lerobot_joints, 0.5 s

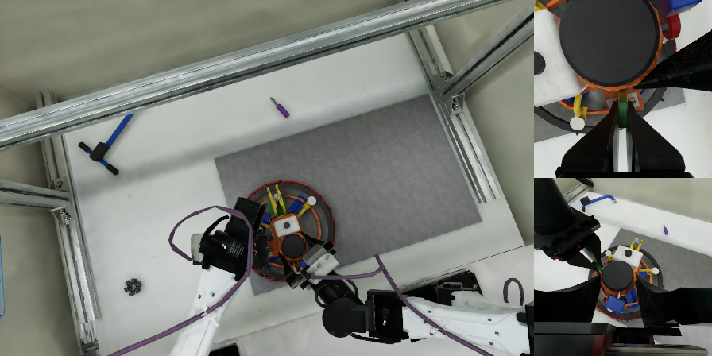R joints 73 82 37 22 46 18, 218 12 147, 88 39 -27, 41 -91 1, 63. L joints -37 98 77 -69 4 -111, 232 80 120, -2 -8 -100, -96 26 0, 8. Camera 233 70 956, 18 -5 -98, -28 -96 0
{"right_j1.pos": 72.9, "right_j2.pos": 81.8, "right_j3.pos": 36.7, "right_j4.pos": 21.7, "right_j5.pos": 46.4, "right_j6.pos": 17.5, "right_grip.pos": 73, "left_j1.pos": -36.7, "left_j2.pos": 97.5, "left_j3.pos": 77.1, "left_j4.pos": -68.9, "left_j5.pos": 4.2, "left_j6.pos": -111.0, "left_grip.pos": 9}

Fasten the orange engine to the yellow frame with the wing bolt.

{"right_j1.pos": 78.4, "right_j2.pos": 88.1, "right_j3.pos": 46.0, "right_j4.pos": 6.7, "right_j5.pos": 62.3, "right_j6.pos": 31.9, "right_grip.pos": 26, "left_j1.pos": -36.6, "left_j2.pos": 97.1, "left_j3.pos": 76.4, "left_j4.pos": -67.7, "left_j5.pos": 4.6, "left_j6.pos": -110.9, "left_grip.pos": 0}
